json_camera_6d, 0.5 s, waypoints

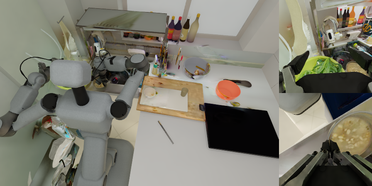R -331 -66 1360, -7 53 85, -78 -56 29, 5. L -586 -269 1179, 39 -57 72, 91 34 -22, 100. Camera 1336, 0 -57 -82
{"right": {"position": [-0.331, -0.066, 1.360], "rotation": [-0.625, 0.639, -0.449, -0.778, -0.558, 0.288], "gripper": 0.005}, "left": {"position": [-0.586, -0.269, 1.179], "rotation": [0.120, -0.746, -0.655, 0.912, 0.343, -0.224], "gripper": 0.100}}

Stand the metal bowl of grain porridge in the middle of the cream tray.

{"right": {"position": [-0.284, -0.078, 1.318], "rotation": [-0.706, 0.580, -0.406, -0.706, -0.621, 0.341], "gripper": 0.000}, "left": {"position": [-0.586, -0.269, 1.179], "rotation": [0.120, -0.746, -0.655, 0.912, 0.343, -0.224], "gripper": 0.100}}
